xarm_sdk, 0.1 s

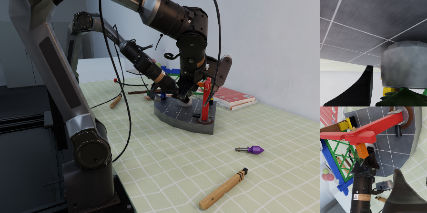R 302 -188 182, 43 59 -69, -64 -34 -69, 29. L 416 34 72, 71 -18 -68, 22 97 -2, 77. Camera -46 -676 337, 42 84 -34, 89 -45 0
right.set_servo_cartesian([302.4, -187.7, 181.9, -134.8, 13.6, -48.9])
right.set_gripper_position(250)
left.set_servo_cartesian([415.6, 34.3, 71.8, -178.3, 47.2, 168.4])
left.set_gripper_position(659)

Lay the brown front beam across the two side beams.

right.set_servo_cartesian([302.5, -187.8, 182.2, -134.8, 13.5, -48.9])
right.set_gripper_position(256)
left.set_servo_cartesian([399.2, 37.5, 102.1, -177.8, 47.5, 169.1])
left.set_gripper_position(667)
